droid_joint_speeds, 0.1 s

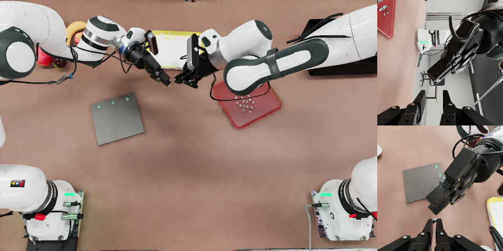R joints -10 38 63 -122 2 173 -54, 399 62 205, -1 71 -71, 100 1 0, 8. L joints -1 47 -21 -97 -57 83 50, 400 108 202, -70 -72 0, 1 0 100, 29. Camera -93 15 1045, 35 1 -94, 0 -100 -1

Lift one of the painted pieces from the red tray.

[0.00, 0.00, 0.00, 0.00, 0.00, 0.00, 0.00, 1.00, -0.07, 0.02, 0.00, 0.04, -0.05, 0.03, -0.03, 0.67]
